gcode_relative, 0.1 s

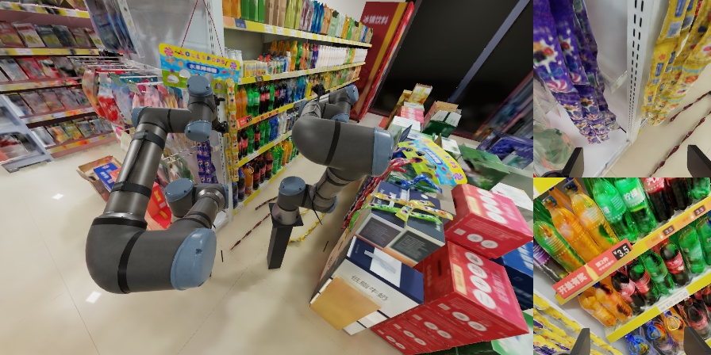R 371 -321 1021, 62 60 -51, 40 -80 -45, 79. L 217 114 955, 58 0 -82, -2 -100 -1, 88. Camera -576 3 1346, 75 -17 -63, -14 -99 9

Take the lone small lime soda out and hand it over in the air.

T1 G91 G1 X-2.8 Y-1.3 Z1.8 A1.2 B-1.6 C0.8 S74.9
T2 G91 G1 X-0.3 Y-3.6 Z-2.4 A-0.2 B-0.7 C-0.1 S87.6
